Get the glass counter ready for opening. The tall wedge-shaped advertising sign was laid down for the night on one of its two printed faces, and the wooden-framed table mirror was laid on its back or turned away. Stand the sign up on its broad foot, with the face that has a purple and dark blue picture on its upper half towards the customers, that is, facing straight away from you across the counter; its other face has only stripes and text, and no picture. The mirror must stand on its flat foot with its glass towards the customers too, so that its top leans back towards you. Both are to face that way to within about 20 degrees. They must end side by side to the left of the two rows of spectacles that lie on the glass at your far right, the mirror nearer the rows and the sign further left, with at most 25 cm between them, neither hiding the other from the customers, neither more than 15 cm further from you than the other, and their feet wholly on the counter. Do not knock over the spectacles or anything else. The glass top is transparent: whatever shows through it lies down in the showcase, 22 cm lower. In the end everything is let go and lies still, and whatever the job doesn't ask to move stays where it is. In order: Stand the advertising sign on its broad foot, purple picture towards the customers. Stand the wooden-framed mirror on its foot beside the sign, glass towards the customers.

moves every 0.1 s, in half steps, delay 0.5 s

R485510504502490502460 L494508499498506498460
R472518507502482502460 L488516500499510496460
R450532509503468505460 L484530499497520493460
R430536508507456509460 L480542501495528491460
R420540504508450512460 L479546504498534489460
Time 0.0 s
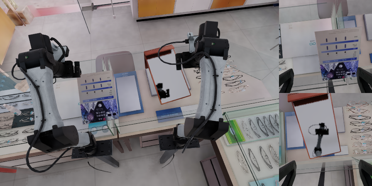C560 R557646370494587549600501510098 L422648359496588547600500509098

R416538504510448512472 L481546507502538488473
R413538501510446512488 L483546505504542487490
R413540497510446514500 L483544503506542487500
R414542495512446514500 L484546501508542487500
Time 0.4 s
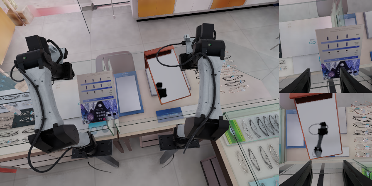C560 R554651372490587548598501518038 L420651358499590545600498506037

R412540493512446514500 L484546501511542486500
R411540488512446514500 L484548499511542486500
R413540487512446514500 L484550499513540486500
R415542485511446516500 L484550497515540486500
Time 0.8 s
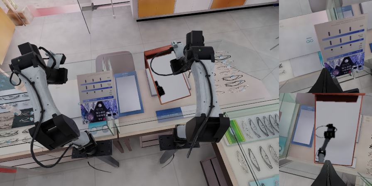C560 R543660374475585546591504541000 L414659357510591541599492493000

R416544483511446516500 L483550495515538486500
R438530485508460514500 L490532500514530490500
R438534481506460513500 L492534499514530488500
R432538484510456514500 L491540494516530489500
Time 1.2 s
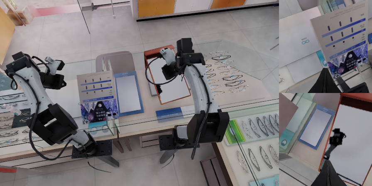C560 R530669375460582542577506563000 L410668356523590538596485477000

R442532484506464511500 L493534493514522488500
R441536478504462511500 L493538491514524488500
R435538478510460514500 L489540492517526487500
R447532479506466511500 L493534495514522488500
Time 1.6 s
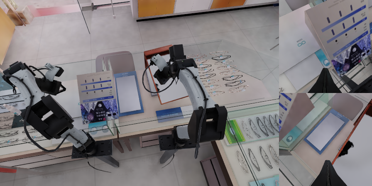C560 R520676374447577536561505579000 L406676354534587536591480463000

R446538472504464513500 L493540491514522488500
R437538475509460516500 L494542489517524487500
R448532473506466513500 L493536491514520488500
R447540464504464513500 L496542489517522487500
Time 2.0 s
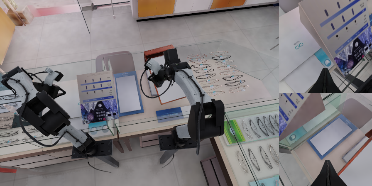C560 R512682373438573530546503589000 L403682352541584534585477453000

R439538467509460516500 L496544485519522487500
R449534469504464513500 L498538487516518489500
R450540463504464513500 L500544488517520487500
R443540464511462516500 L500548488519520487500
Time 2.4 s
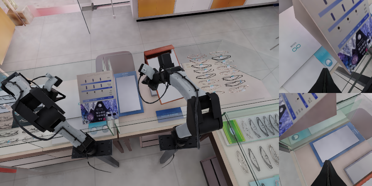C560 R504689371431569522531500595000 L401690350549581532579474444000

R450536463506466513500 L502544488516516489500
R455542458502466511500 L508544491516514491500
R454536463508468514500 L509538497517514493500
R454540462506470513500 L511540496514512490500
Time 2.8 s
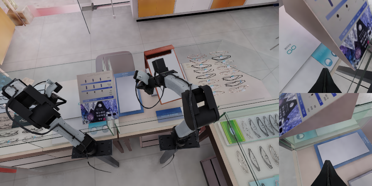C560 R497696368425565514515497599000 L399697347556577529572472436000

R466534464502474511500 L509534497514508492500
R473528471498482510500 L508526501511504494500
R478522476499486508500 L508518503511500496500
R480522476497488506500 L508516503509498495500
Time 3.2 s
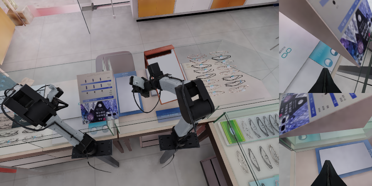C560 R490703365421561506500491600000 L400705345563573527564471429000

R481518478497490506500 L509514506507498495500
R483516481497490506500 L507512505507498495500
R485516479495492505500 L509512506507498493500
R485516479495492505500 L509512506505498493500
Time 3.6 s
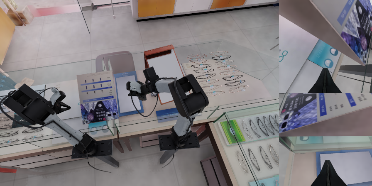C560 R485709363419558500490487599000 L401711344566571525560472425000

R485516479495492505500 L509512508507498495500
R489512482495492505500 L509510508507498495500
R491506482495494505500 L509506506505498495500
R493502483495494505500 L507502507505498495500
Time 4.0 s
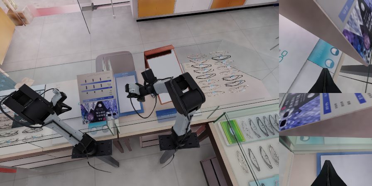C560 R483712362418558498488486598000 L401713344565571526560473424000

R493500483495494505500 L507502507505498495500
R493500484495494503500 L505502507505498495500
R493500484495494503500 L505502507505498495500
R493500484495494503500 L505502507507498495500
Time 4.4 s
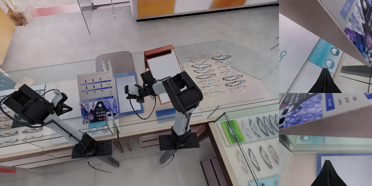C560 R482715361418557498487485598000 L402714344566571526560473425000

R493500484495494503500 L505502507507498495500
R493500484495494503500 L507502507507498495500
R494500487495496503500 L507502507505498495500
R497500491 L507502507505500495500
R499500496 L505502507505498495500
L505502507507498495500
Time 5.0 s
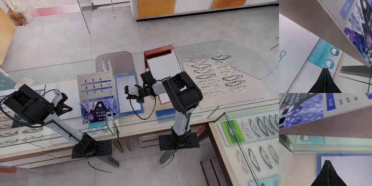C560 R482715361418557497486485598000 L402714344566571526560472425000

L505500507507498495500
L505500507507498495500
R478504486 L525506510507498497500
R461506479 L540510513505498497500
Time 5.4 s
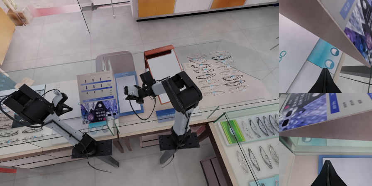C560 R481715359417556495485486598000 L402714344566571526560472425000

R461508477 L543504512505498495500
R467512490495506495500 L542492517507498497500
R472510499497508495500 L535486520508496499500
R473508503497508495500 L535486520508496499500
R478504508498508498500 L529486517508496499500
R480498513502506498500 L526486517507496497500
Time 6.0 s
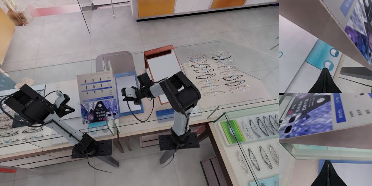C560 R476715356416554493482484597000 L405717343567570526559471425000

R480492513504504501500 L524484516507496495500
R478488512 L522486516507496495500
R475484514505502505500 L522486514509496495500
R475484514505502505500 L524486514509496493500
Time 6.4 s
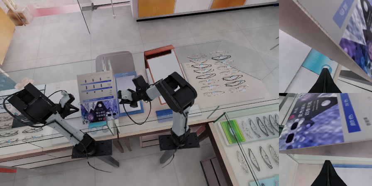C560 R471717353417555491481488597000 L411718344567570525559471424000

R481484517503502505500 L518484515509498495500
R483484517506502503500 L514484515509498495500
R483482517506502503500 L514484515509498495500
R483482517506502503500 L514484515509498495500
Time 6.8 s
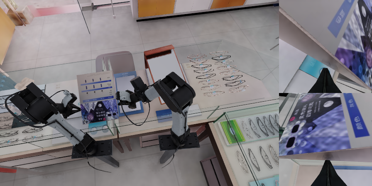C560 R469717352417555490481488597000 L414718345568569525559469425000

R483482517506502503500 L514484515509498495500
R483482517505502505500 L514484515509498495500
R483482517505502505500 L514484515509498495500
R483482515505500505500 L514486513509498495500
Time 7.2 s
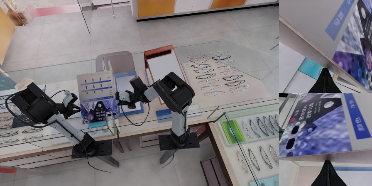C560 R469717352417555490481489598000 L415718345568568526559469425000

R483482513505500505500 L515488509507498495500
R484482511505498505500 L513492506505498495500
R484482511505498505500 L515492505503500494500
R484482511505498505500 L515494505503500492500
R484482511505498505500 L513494504501500492500
R484482509505498505500 L513494504501500492500
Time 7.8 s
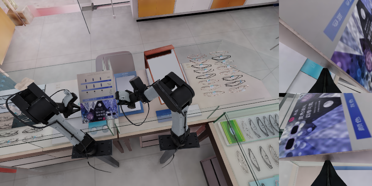C560 R469717352417555491482489598000 L414717346567569528560472425000

R484482509505498505500 L513494504503500492500
R484482511505498505500 L513494504503500492500
R484482509505498505500 L514494502501500492500
R484482509505498505500 L513494504501500492500
R484482509505498505500 L513494504501500494500
R484482509505498505500 L513494504501500494500
R484482509505498507500 L514494502501500492500
R484482509505498507500 L514494502501500492500
R485482505505496507500 L514494502503500492500
R485482505505496507500 L514494502503500492500
R485482505505496507500 L516492503501500492500
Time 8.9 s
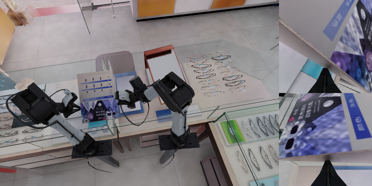C560 R469718353417556492483489598000 L414717346567569528560473425000

R485482504503496507500 L516492503501500492500
R487482504503496507500 L516492503501500492500
R485482504503496507500 L514494502501500492500
R486482502503496507500 L514494502501500492500
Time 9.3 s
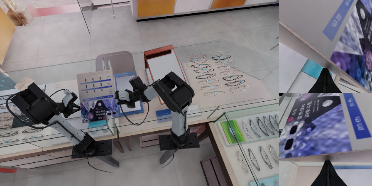C560 R468718353418556492483489598000 L414717346567569528560473425000

R487482502503496507500 L516494503501500492500
R486482502503496507500 L516492503501500492500
R487482502503496507500 L516492503501500492500
R485478495504496511500 L520492503504502490500
R482472489506494513500 L523490506504502489500
R480460486504492515500 L525478508506502489500
R479450478501488516500 L527468509506500487500
R479436478501486516500 L527456511507500485500
R477424478503486519500 L526450513509500485500
R474410483504486521500 L523446518511498486500
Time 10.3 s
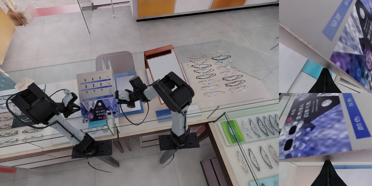C560 R468717354418556495485487598000 L414717346567569529560473425000

R471400489506484523500 L519442522512498488500
R470392495508484524500 L516436525514498488500
R469384501512484526500 L514436527514500490500
R468378507513484529500 L515434529514500490500
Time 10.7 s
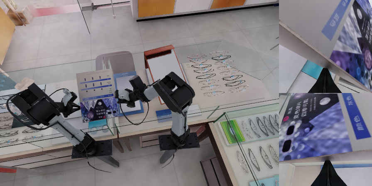C560 R469717355418557495486487598000 L415714346567568529560472425000

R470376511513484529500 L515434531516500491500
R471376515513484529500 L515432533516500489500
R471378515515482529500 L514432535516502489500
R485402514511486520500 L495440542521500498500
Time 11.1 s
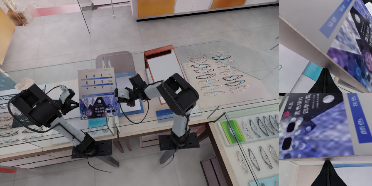C560 R469712354419558494486490598000 L415707348568566532561474425000

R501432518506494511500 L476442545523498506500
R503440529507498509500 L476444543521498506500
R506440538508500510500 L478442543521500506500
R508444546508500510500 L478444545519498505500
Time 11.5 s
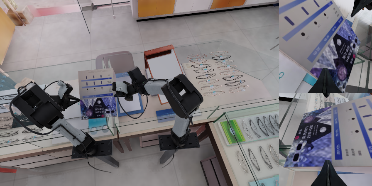C560 R465698358414551493483485597000 L418697351572560535560473425000

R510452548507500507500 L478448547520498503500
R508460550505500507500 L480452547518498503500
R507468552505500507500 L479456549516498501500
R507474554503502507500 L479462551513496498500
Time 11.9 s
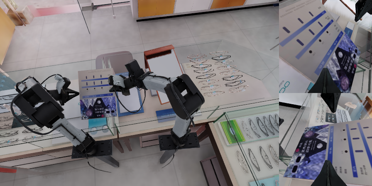C560 R461687359412545489478482596000 L418689357573554541560478423000

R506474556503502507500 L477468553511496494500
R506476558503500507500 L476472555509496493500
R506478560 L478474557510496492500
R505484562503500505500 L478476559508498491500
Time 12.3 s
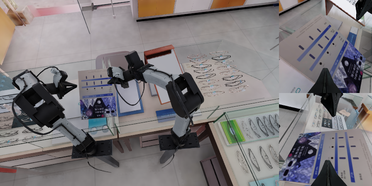C560 R460678366410541489478477595000 L417681364573550547560487421000

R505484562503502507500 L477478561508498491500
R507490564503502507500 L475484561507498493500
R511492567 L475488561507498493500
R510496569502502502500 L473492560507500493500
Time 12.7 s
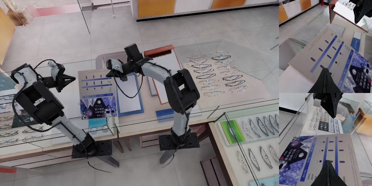C560 R458673373408538489478475594000 L416675372574545551560491421000

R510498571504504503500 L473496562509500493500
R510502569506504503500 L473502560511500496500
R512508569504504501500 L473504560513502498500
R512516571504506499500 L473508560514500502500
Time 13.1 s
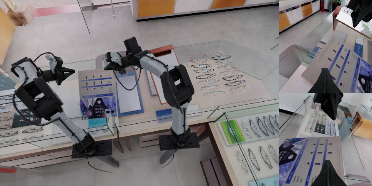C560 R456669382407535488478473594000 L414670381576538553560492420000

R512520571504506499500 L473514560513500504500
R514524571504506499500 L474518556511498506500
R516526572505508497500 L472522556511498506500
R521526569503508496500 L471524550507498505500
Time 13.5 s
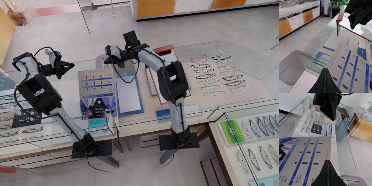C560 R455668391406533489479471593000 L413669390578532554558494419000

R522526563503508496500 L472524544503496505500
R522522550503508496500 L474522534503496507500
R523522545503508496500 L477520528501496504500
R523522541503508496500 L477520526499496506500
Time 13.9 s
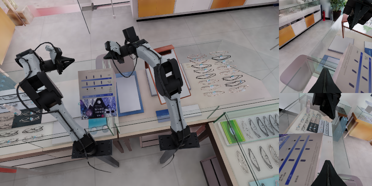C560 R453669401406534491479469593000 L411670399578529555557503418000

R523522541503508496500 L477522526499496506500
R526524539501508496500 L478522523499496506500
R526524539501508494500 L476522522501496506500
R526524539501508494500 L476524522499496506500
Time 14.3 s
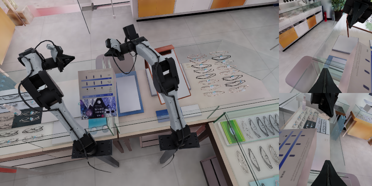C560 R453672407406534492480468593000 L409671404577528557557507418000

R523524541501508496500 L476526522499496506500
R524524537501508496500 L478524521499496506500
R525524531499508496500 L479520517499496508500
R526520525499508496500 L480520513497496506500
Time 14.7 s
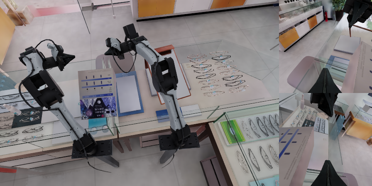C560 R453672410406534493481466592000 L409672407577528558558509419000

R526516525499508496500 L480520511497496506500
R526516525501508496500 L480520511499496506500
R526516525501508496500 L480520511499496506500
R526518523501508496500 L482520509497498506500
